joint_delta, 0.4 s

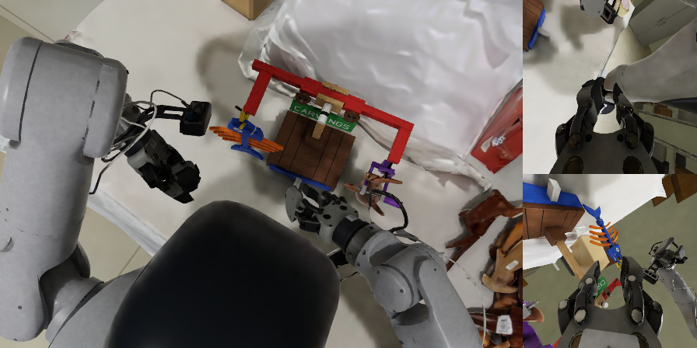R joints -45 -39 33 -123 174 -1 -38, 331 28 191, 18 87 -45, -80 39 45, 37. L joints -61 -89 118 -127 21 -57 75, 222 180 246, -15 -82 -56, -67 -34 67, 15. Camera 122 -30 1221, 19 12 -97, 54 -84 0

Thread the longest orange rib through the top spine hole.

R089462862493518626437501 L500500500500500500500501
